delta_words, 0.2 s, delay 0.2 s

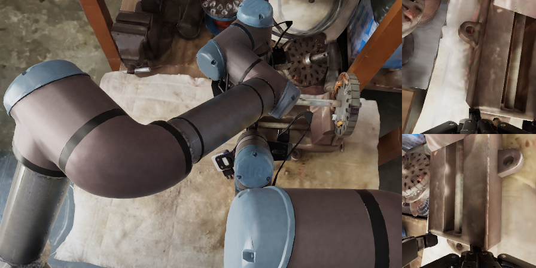R 132 980 405, 9 82 56, -4 57 -82, 0. L 139 975 496, 7 98 -21, 9 -22 -97, 0. Camera 1010, 0 92 39, 100 0 0

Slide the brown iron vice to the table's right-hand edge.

R right 7 up 1 tipaway 0 open 1 L right 7 down 1 close 1
